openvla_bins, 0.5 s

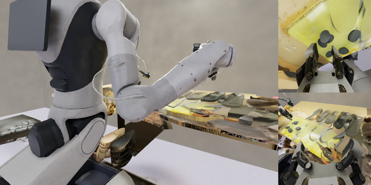R 293 -86 714, 17 13 98, 98 7 -18, 126. L -7 -20 1136, 22 97 12, 38 3 -92, 43. Camera 235, -1 -98 -17

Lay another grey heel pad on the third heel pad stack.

128 128 128 128 128 128 255 141 145 132 139 128 140 85
